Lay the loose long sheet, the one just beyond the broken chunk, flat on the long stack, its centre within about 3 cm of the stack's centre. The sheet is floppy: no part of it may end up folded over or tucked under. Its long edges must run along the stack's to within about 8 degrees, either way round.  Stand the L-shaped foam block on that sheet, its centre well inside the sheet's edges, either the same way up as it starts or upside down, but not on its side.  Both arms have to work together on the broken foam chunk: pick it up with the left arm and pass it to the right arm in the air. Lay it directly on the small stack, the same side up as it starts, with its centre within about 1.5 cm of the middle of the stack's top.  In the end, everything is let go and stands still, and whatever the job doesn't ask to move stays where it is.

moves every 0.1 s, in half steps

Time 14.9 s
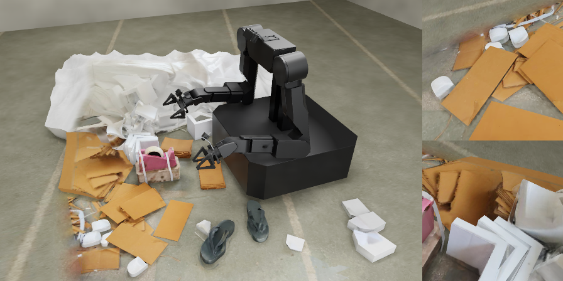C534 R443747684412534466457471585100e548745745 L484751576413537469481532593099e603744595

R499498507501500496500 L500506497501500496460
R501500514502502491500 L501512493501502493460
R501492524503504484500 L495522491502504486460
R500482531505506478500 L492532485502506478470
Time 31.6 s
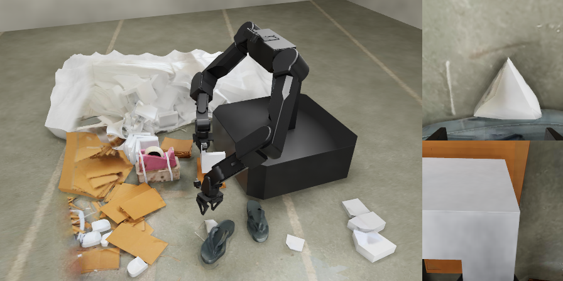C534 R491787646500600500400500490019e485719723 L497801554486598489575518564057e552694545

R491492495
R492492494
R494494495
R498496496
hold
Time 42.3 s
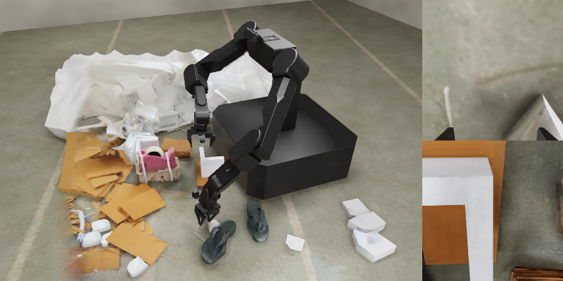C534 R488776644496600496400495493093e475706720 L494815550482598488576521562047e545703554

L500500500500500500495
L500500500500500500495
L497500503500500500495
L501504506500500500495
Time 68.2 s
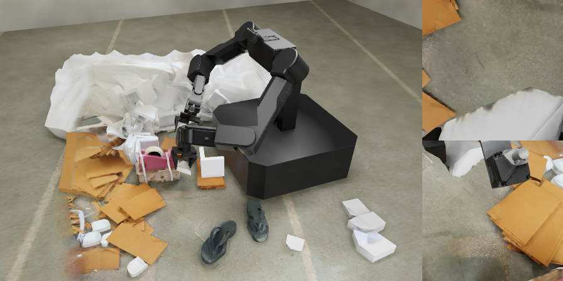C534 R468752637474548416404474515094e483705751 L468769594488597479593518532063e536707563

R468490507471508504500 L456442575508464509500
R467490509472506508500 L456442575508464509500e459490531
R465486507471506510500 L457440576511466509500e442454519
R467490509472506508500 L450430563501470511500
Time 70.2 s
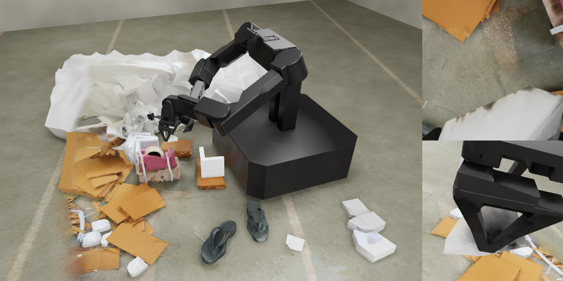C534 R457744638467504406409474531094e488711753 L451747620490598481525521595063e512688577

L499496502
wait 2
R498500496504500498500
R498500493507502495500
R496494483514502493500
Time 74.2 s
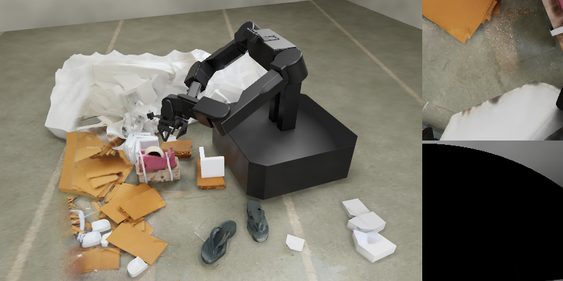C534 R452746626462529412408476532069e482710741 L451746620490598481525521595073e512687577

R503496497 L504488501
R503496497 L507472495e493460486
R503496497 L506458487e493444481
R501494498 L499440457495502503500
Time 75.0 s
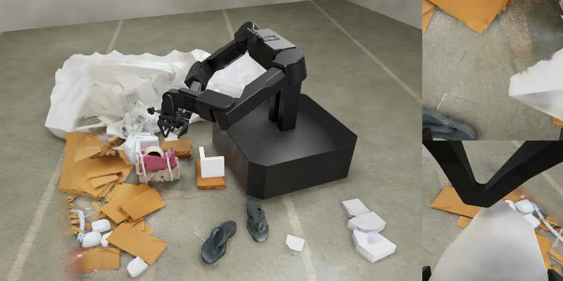C534 R454745626463528411408476531069e483710743 L454734607489598483529519594075e516672565

R517518582501502498500 L507490360497490500500
R518530609505506494500 L506494393497492500500
R517528613505510491500 L501490418497490503500e523456470
R513524615503514487500 L494490448497492503500e506450487
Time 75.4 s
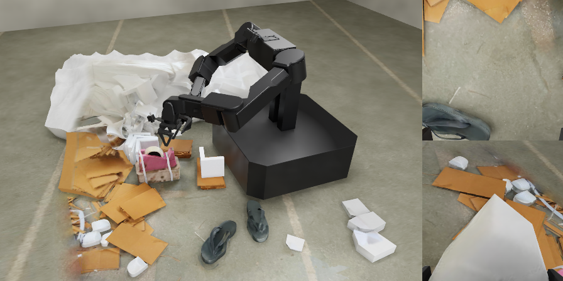C534 R457750645461532414408480534069e488707757 L456734593490598484529518594075e522668557

R507524616503516484500 L494486454490494502500
R503526615504516485500e550478581 L497494469497494500500
R502526616504516485500e551476576 L499500470497492500500
R502528616504518483500 L497498472499492502500e497464500
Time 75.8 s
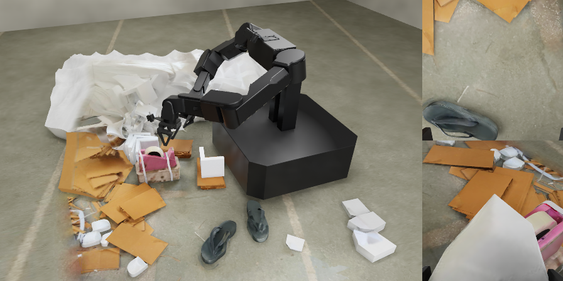C534 R458756666456538419411489544069e497703772 L455733592490598484528518594075e522664557

R501528618506518484500 L497498472499492502500e496458502
R499524617506518487500 L494488466492496501500
R503526618507516485500 L496496486
R504538608506514487500 L501504496
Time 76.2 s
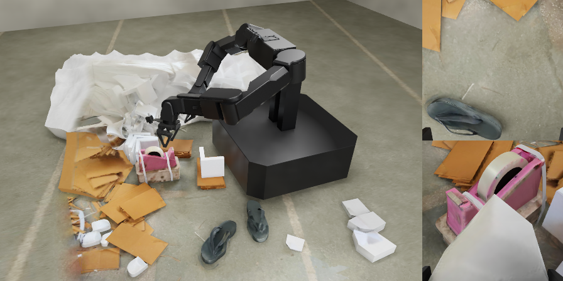C534 R459762687452545424415498552069e503696782 L455732589490598481526521594075e521659557

R497548600506514490500 L501504498e494470508
R492574584506512492500 Le491466511
R489590579507508495500 L496492492493500502500
R485608571507506498500e516542487 L496496507
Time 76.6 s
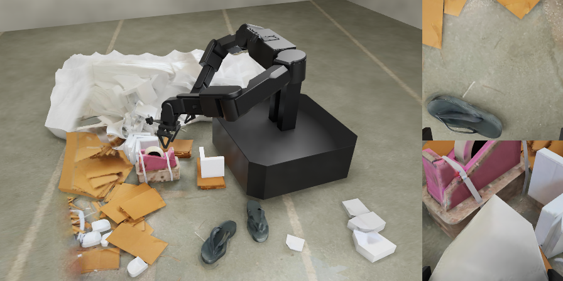C534 R458774700451547427417501556069e505696784 L455732587490598480525521595075e521656558

R491620558507504498500e515558476 L501502511
R494614547505506497500 L501502508
R486594548506506499500 L499500507e491474511
R487568544507504501500 L499498504e490472512
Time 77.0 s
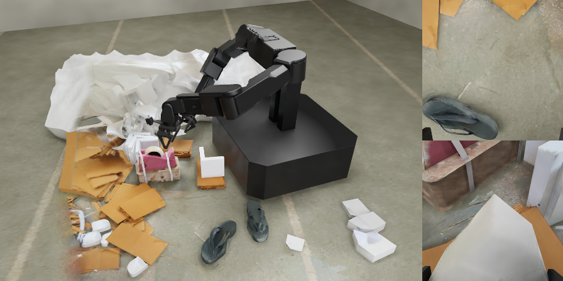C534 R457792706450548428418502557069e507706778 L455733587490598482524520595075e521655558

R495550535507502501500 L497494503
R499524520 L499502510
R500512513 L501504508
R502504507 L501504506
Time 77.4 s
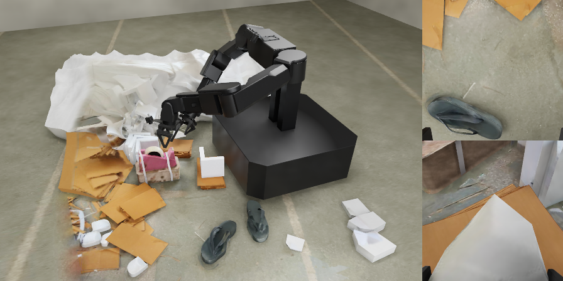C534 R456797709450549429419501558069e507708777 L455732588490598481525521594075e520653559

R502504504 L503504503
R502502504
R501504506
R502502504
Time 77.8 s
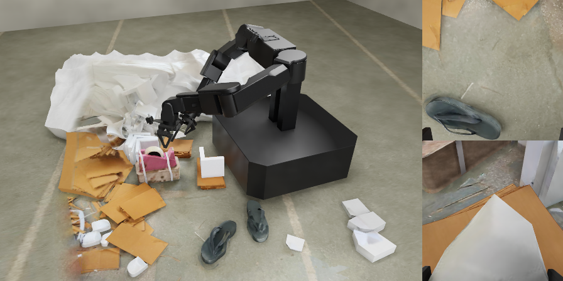C534 R456797709450549429418501558069e507708777 L455733588490598481525521595075e520653559

R501502506
hold
hold
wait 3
R497506495
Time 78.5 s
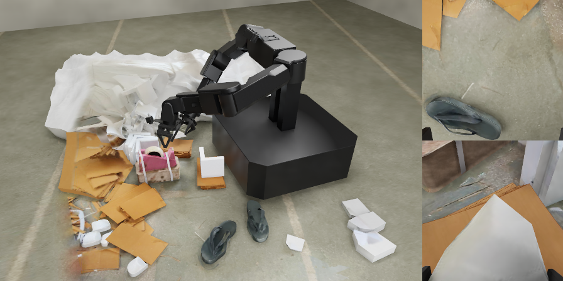C534 R457797709450550429418500558069e506708776 L455732588490598481525521595075e520653559

R493514486500502497500
R490530471
R485536456498502496500
R484540460
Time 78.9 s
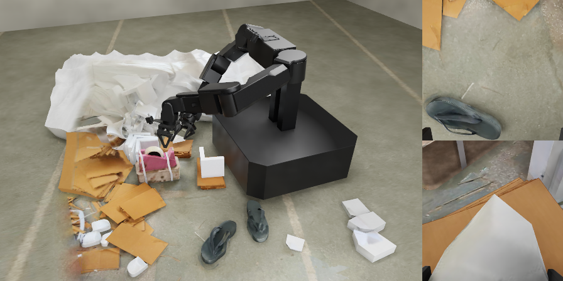C534 R455803704451551429419503558069e505713771 L455732588490598481525521595075e520653559

R485540474500502497500
R490534494
R492524501
R493512499
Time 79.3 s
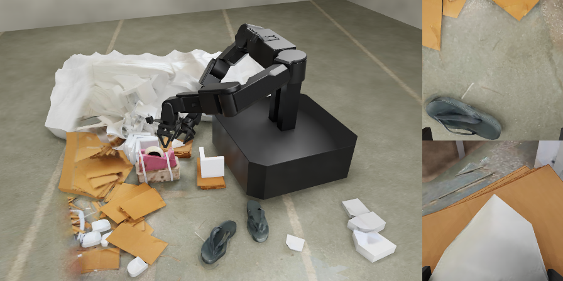C534 R455809703451552430419503559069e504717766 L455732588490598481525521595075e520653559

R493506496
R495500491
R495498491
R496498489
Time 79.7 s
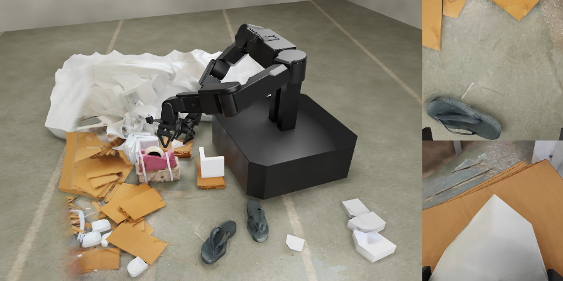C534 R454810703451552430419503559069e504717765 L455732588490598481525521595075e520653559

R496496489
R496496489
R498496493
R498498496
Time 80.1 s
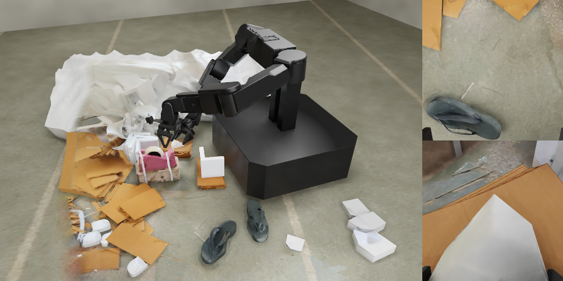C534 R454810703451552430419503559069e504717765 L455732588490598481525521595075e520653559

hold
R500500497500500500515
R500500497500500500515
R501500498500500500510
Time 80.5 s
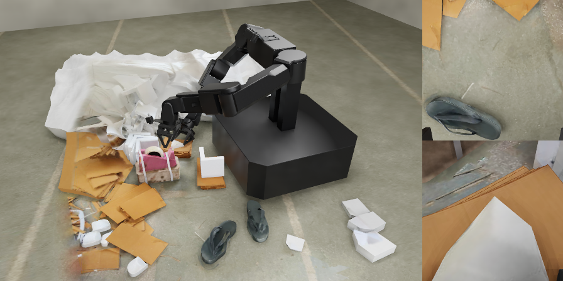C534 R454810702451551430419503559083e504717765 L455732588490598481525521595075e520653559

hold
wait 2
R503490505
R505480509
R514452514
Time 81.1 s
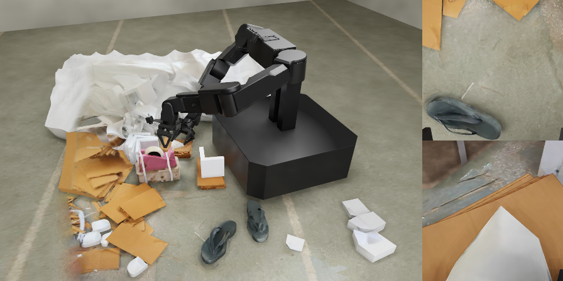C534 R454807701451551429419503558083e504716767 L455732588490598481525521595075e520653559

R514432533
R518410538
R519396527
R517396511
